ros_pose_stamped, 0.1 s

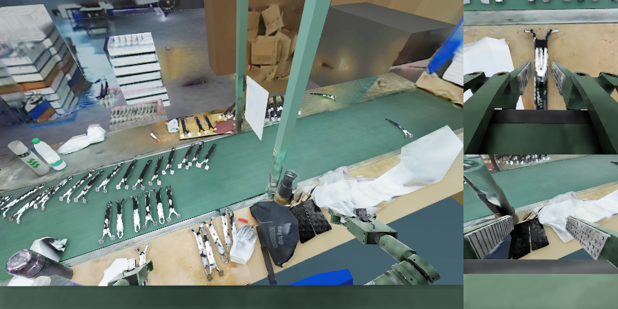R 491 -426 215, 75 -1 -66, -2 -100 0, 85. L 345 371 27, 47 16 -87, 33 -95 0, 37. Base. Camera 114 1 938, 68 0 -73, 0 -100 0
right_pose: {position: {x: 0.4912, y: -0.4259, z: 0.2148}, orientation: {x: 0.910, y: -0.009, z: 0.415, w: 0.003}}
right_gripper: {position: 0.0852}
left_pose: {position: {x: 0.3453, y: 0.3706, z: 0.0269}, orientation: {x: -0.953, y: -0.160, z: -0.253, w: 0.041}}
left_gripper: {position: 0.0371}
base: {forward: 0.0000, left: 0.0000, turn_left: 0.000}

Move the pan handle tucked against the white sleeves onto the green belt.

right_pose: {position: {x: 0.4913, y: -0.4257, z: 0.2149}, orientation: {x: 0.910, y: -0.009, z: 0.414, w: 0.003}}
left_pose: {position: {x: 0.3446, y: 0.3712, z: 0.0264}, orientation: {x: -0.954, y: -0.164, z: -0.249, w: 0.042}}
left_gripper: {position: 0.0000}
